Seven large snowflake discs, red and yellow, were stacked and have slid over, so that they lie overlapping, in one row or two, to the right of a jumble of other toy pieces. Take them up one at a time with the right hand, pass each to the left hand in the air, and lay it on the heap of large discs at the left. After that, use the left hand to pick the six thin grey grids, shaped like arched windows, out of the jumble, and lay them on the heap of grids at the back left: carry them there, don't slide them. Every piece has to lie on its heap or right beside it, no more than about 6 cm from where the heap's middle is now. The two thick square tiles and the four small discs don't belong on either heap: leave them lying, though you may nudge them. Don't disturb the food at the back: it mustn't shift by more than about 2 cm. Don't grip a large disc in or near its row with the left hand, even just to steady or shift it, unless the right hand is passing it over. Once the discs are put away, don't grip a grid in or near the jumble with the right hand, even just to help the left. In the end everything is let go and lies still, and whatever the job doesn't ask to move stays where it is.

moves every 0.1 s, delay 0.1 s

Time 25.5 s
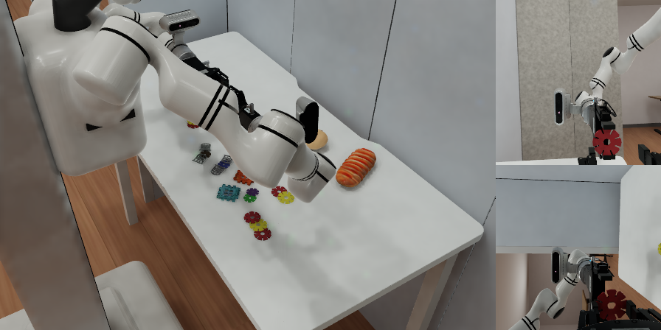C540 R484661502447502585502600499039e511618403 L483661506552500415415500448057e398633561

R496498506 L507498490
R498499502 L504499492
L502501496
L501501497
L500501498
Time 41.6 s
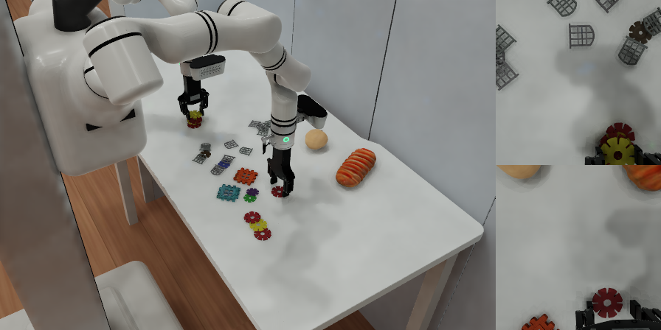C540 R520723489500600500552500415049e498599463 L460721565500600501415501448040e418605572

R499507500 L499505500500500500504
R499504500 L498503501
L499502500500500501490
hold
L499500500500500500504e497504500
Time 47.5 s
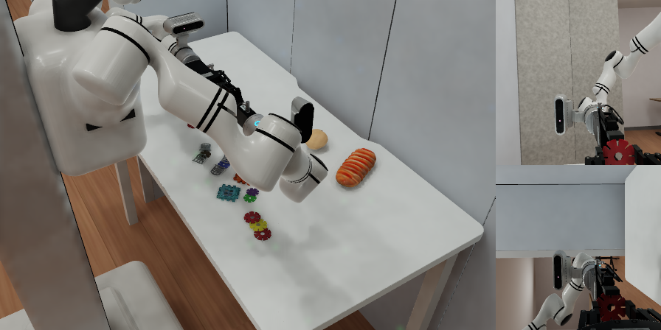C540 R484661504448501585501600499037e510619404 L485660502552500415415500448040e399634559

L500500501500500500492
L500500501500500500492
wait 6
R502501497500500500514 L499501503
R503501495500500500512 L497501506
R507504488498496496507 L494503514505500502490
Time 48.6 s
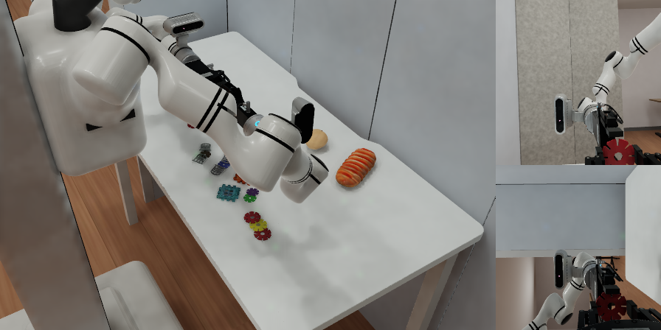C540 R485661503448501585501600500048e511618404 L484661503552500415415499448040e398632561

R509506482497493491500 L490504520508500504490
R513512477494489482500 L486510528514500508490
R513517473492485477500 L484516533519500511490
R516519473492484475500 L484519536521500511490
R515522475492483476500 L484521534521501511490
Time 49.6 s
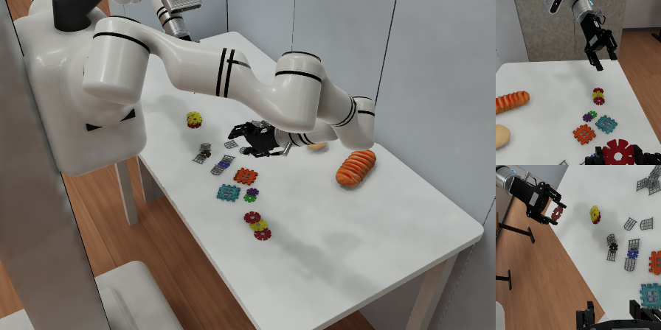C540 R495681479436560548567574495048e519596412 L471679535541564435415500447039e390606577

R511528482492483475500 L489528531521501511490
R509529483492483475500 L489528529521502511490
R509529485493483476500 L489529529521502512490
R508529486493483476500 L491530528520502511490
R507530488493483476500 L491531527520502511490
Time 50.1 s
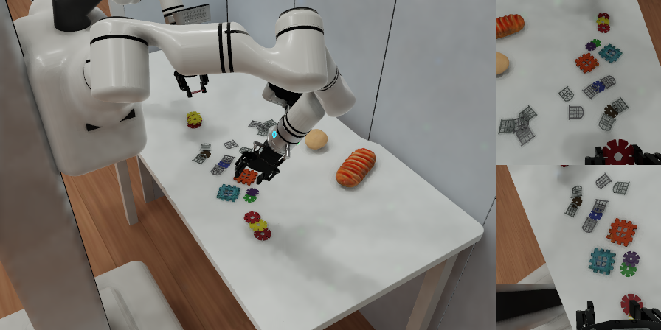C540 R502699467463591518593535511048e518583423 L464696554521592467416500446039e401594578

R504530493493481476500 L492534524520502512490
R502531496493481477500 L493535520520503512490
R498525503495482481500 L495531515517503510490
R494521506496484485500 L497527509514503508490
R493516507498489492500 L499519504508502504490
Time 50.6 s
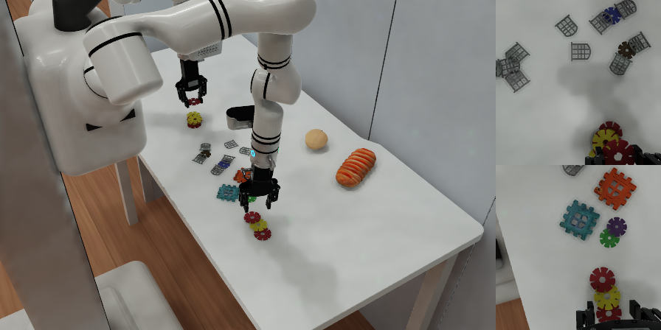C540 R506713461498600501595502531048e510578447 L460712564502600498416500446039e415595575

R491514505499493497500 L499514500503502502490e502518496
R497508501 L500507500e496514499
R497503501 L499503497
R499500502 L500501498
L499501498
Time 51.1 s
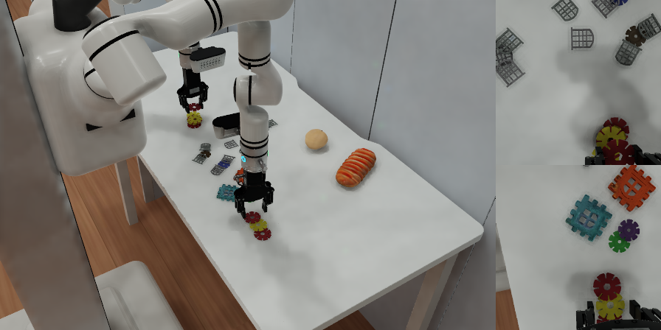C540 R504717462501600500593499537048e503580458 L460715565500600501415500447039e418599573

L500501497
L500500497
L500500498
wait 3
R499505503 L500504499
R499509505 L500508499
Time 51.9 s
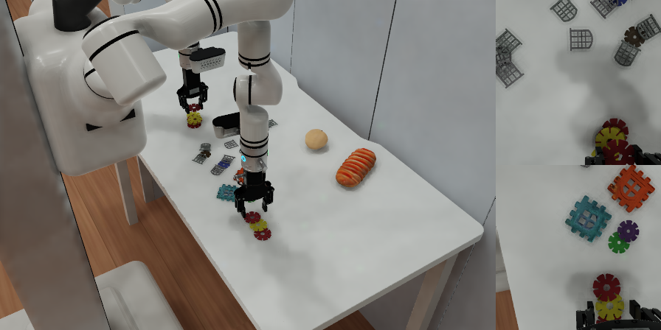C540 R504717463501600500593499537048e503581459 L460716564500600500415500447039e418601573

R498513506 L500512500
R497516505 L499514501e496516497
R497515504 L499513501e495516498
R497512501 L499510500
R499509499 L500506501
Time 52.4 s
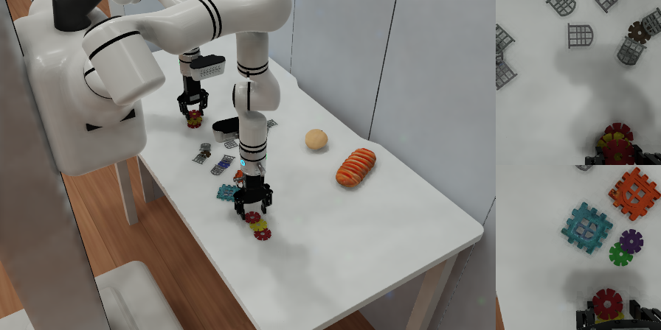C540 R504723467501600501593499537048e502587460 L460721564500600500415500448039e418605572

R499506499 L501505500
R499503498 L501503500
R499502499
hold
hold
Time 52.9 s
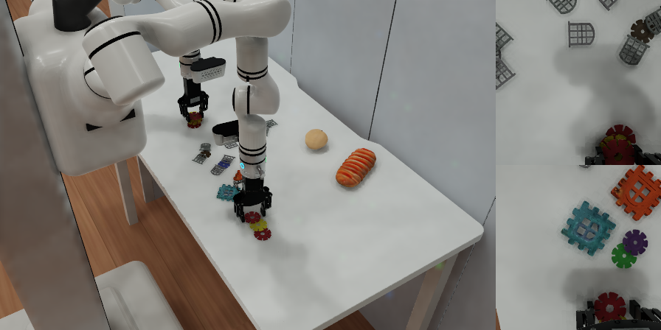C540 R503725467501600500593499537048e502589460 L460722564500600500415500447039e418607572

hold
hold
hold
R500501499
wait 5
R500501500
hold
hold
hold
hold
R500501499500500500482 L500500500500500500519
R500501499500500500482 L500500500500500500519
R502501500500499500487 L500500500500500500514
R503501501500499500493
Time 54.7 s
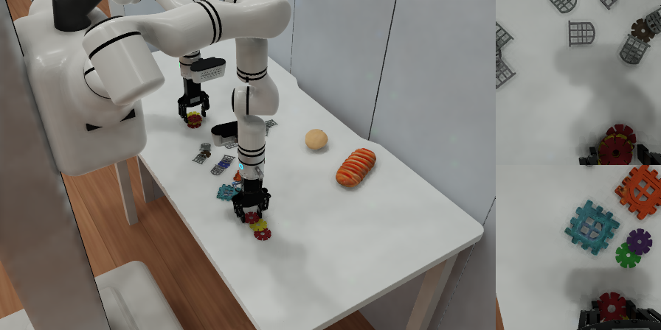C540 R502725466500600500593500537037e502589460 L460723564500600500415500447056e418607572

R503501501500500500493
R503501501501501499493
R503501501501500499504
R503501501
R503501500500500500490
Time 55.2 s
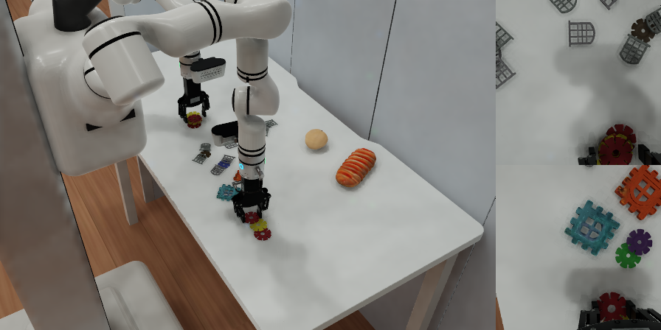C540 R502725466500600500593500537037e502589460 L460723564500600500415500447056e418607572

R503501500
R503501500501500499504
R503501500
R503501500
R503501500500500500490
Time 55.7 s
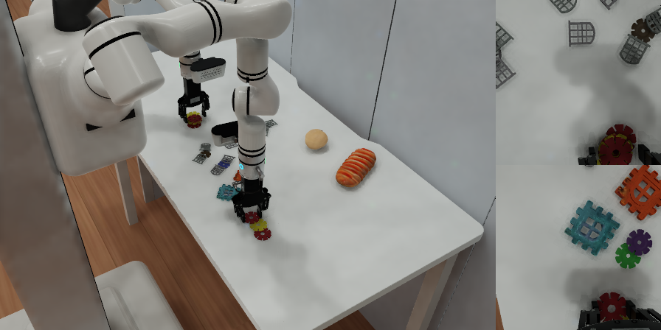C540 R502725466500600500593500537037e502589460 L460723564500600500415500447056e418607572

R503501500
R503501500500500499504
R503501500
R503501500
R503493501501501501490 L500491499498500499500
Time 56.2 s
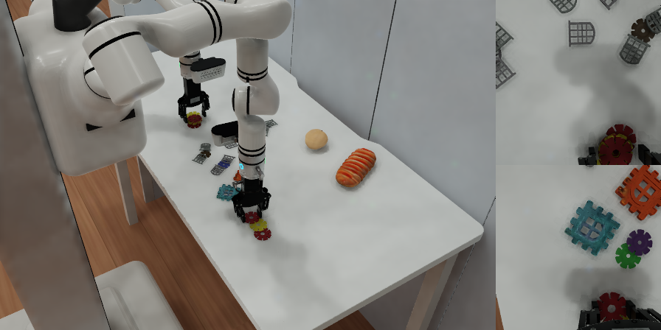C540 R502725466500600500593500537037e504588457 L460723564500600500415500447056e417606572

R502486501 L500482497497500498500
R501477502503507508504 L503472494492500494500
R499473505505511514500 L504468488486500492500
R510468501506517517500 L506465485482498490500
R506466500506519521490 L507463480481498489500
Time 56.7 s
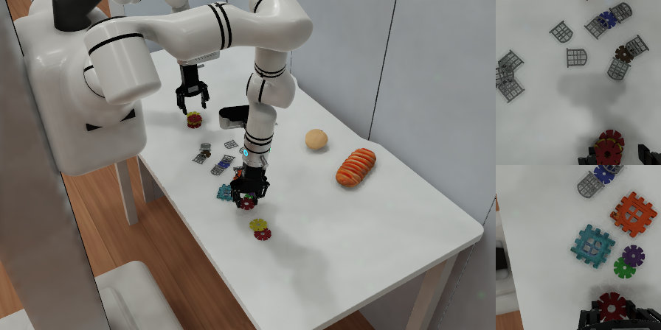C540 R499714471481598508594516529037e513586442 L462709559511598482414500449056e407602576

R504466502506520522490 L508464477481498489500
R501468502505519523504 L508465475480499489500
R496468507506518523500 L509466475480498489500
R495468510507518523500 L509467476481498489500
R493468512507517523490 L510468473481499489500
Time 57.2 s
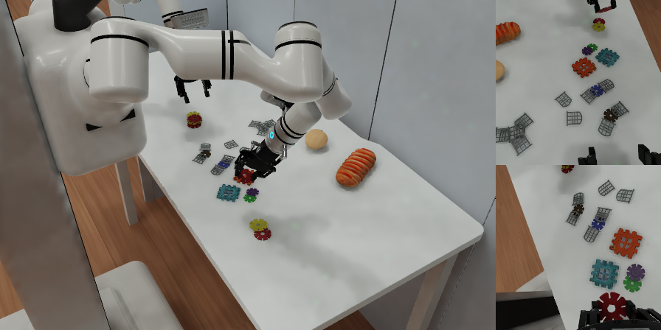C540 R497696477449580530585552505037e519593419 L466692546530582451414501449056e394604577

R493469514507516523490 L510469471480499489500
R491469516508516524504 L510470470480499489500
R490470517508516524500 L511471470480499489500
R489471518507516523490 L512471469480499489500
R489471520507516523490 L512472468480499489500
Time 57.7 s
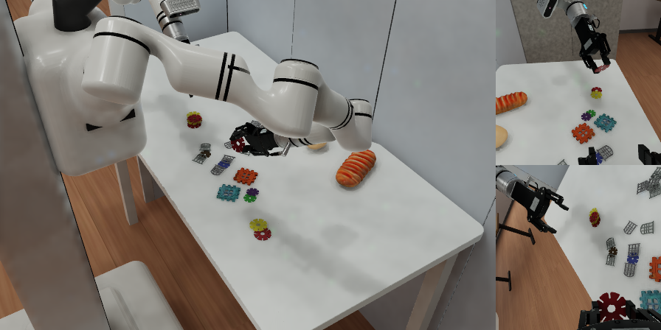C540 R494680485435553554560580494037e518603413 L471678532544555429414501448056e390613574

R489472520508515523504 L512474467480500489500
R489473521508515524500 L513474467480500489500e509524486
R487474523508516524500 L514476467480499489500e512524484
R486475524508516524490 L513479466480500490500
R487482521506513520490 L512484469483501492500
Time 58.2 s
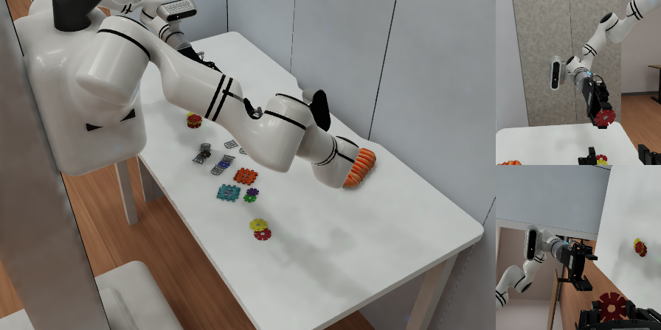C540 R488664498440513579516599496037e513614406 L479665513552514416415500447056e394626566

R489488518505510516504 L512487475487500493500
R491493514503506510500 L512491480493500496500
R492497511501503505500 L510493482497500498500
R497498506501501502490 L508495488
R499499502 L504498491
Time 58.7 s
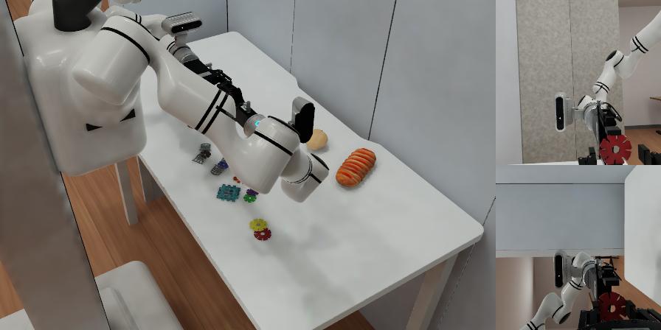C540 R484661504447500585500600500037e509620404 L484661503553500415415500447056e399633560

R500500500500500500504 L502500496
L500499498
hold
R500500500500500500490
hold
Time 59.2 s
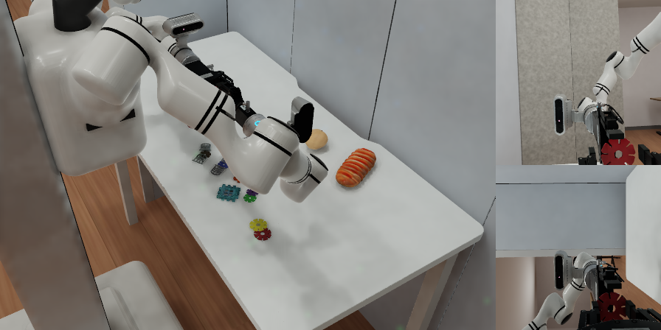C540 R484661504447500585500600500037e509621404 L485661502553500415415500447056e399634559

R500500500500500500504 L500499500500500500474
L500499500500500500474
L500500501500500500483
R500500500500500500490 L500500501500500500492
L500500501500500500492
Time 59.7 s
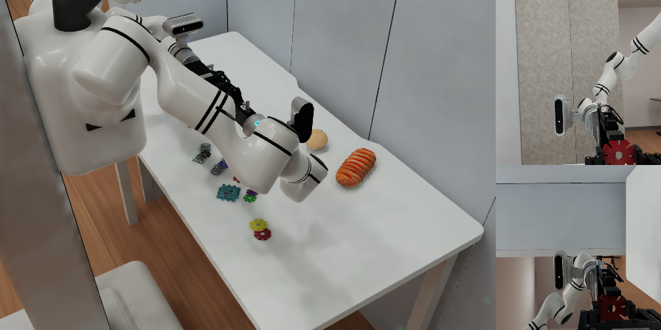C540 R484661504447500585500600500037e509621404 L485661502553500415415500447039e399634559

R501500500500500500504 L500500500500500500492
hold
hold
R500500500500500500490
hold
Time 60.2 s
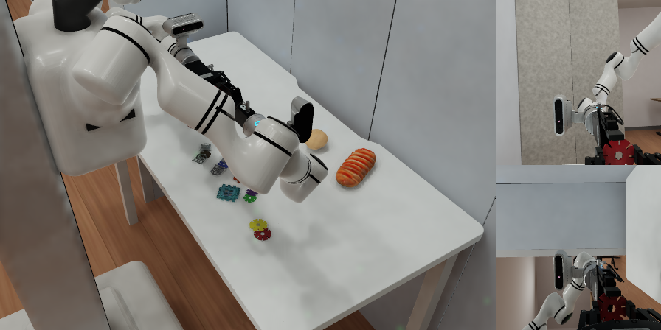C540 R484661504447500585500600500037e509621404 L485661502553500415415500447039e399634559

R500500500500500500504
hold
R502500497500500500514 L498500503
R504501495500500500512 L497500505
R507504487497498495508 L493504514504500503490
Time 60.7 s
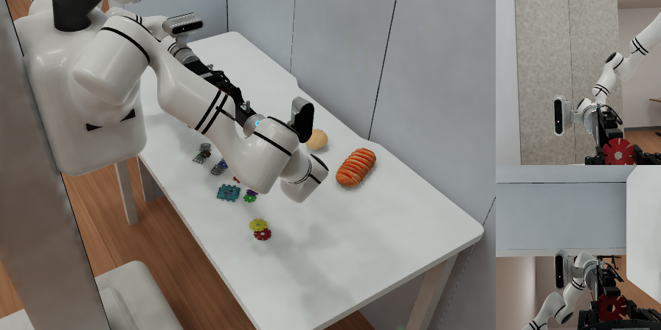C540 R484661504447500585500600500044e510620404 L484661503552500415415500448039e398633560

R508506481495495491500 L490505520508500505490
R513511474493490484500 L487511530515500508490
R515516470491486479500 L484515534519500510490
R516520470490485476500 L485519536521500511490
R515522470490485476500 L485521534521501511490
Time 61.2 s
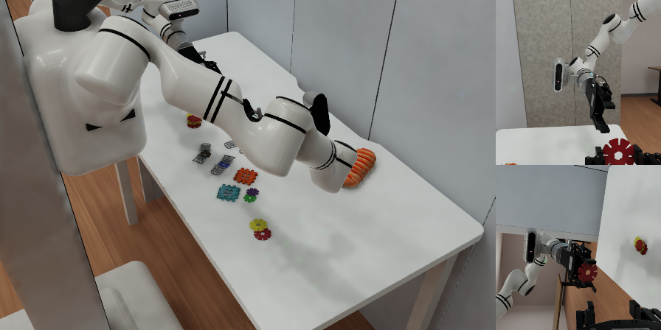C540 R490668490437527573530595490048e515609404 L477667518550530419415499447039e392620570

R514524471489486476500 L486522534521501511490
R514525473489486476500 L487523534521501511490
R513525474490485477500 L487525533521501511490
R512526474490485477500 L488525533521501511490e508464511
R511528475490485477500 L489526532520501512490e513466509
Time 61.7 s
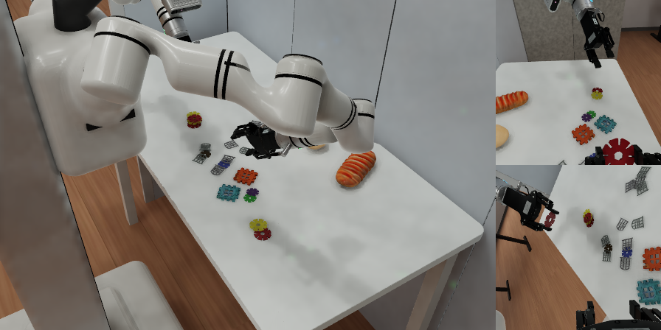C540 R497682476441565548568572487048e518593408 L470680536539567437415500447039e391604577

R511528476490485477500 L489527532521501512490
R511529478490485477500 L489528531521501511490
R510529480491484477500 L490528530521501511490
R509530482491484477500 L490530529520502511490
R508530484491484477500 L491531528520502511490
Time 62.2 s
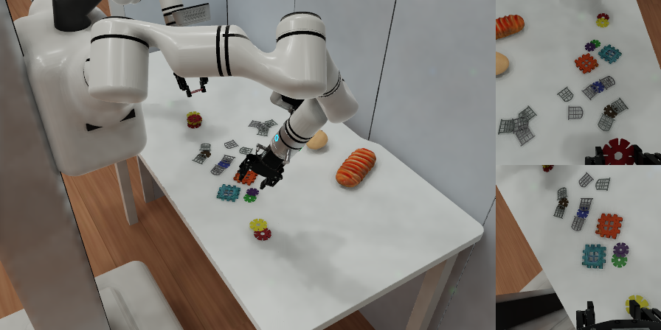C540 R504698463465591520593537497048e518582418 L464695553521592467416500446039e401593579

R505531489491483477500 L492534525520502512490
R503531493492482478500 L493534521520503511490
R498526500494483482500 L496530515517503509490
R495522505495485486500 L497526509514503508490
R493517508497489493500 L500519504508502504490
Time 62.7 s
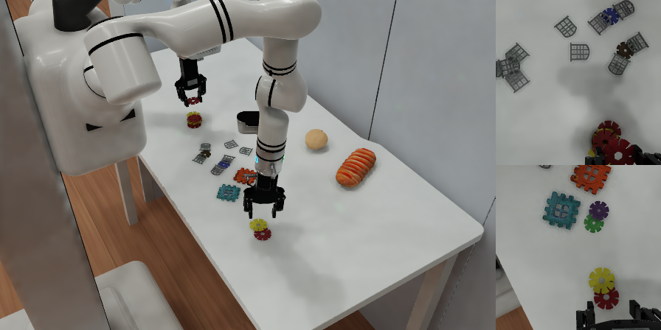C540 R509712455496600502599504512048e513577441 L460710564503600495416500446039e415592576

R490514506499492498500 L500514501503502502490e500521497
R497508500 L500508501e494518500
R497503499 L499504496
R498501501 L500501497
L500500497
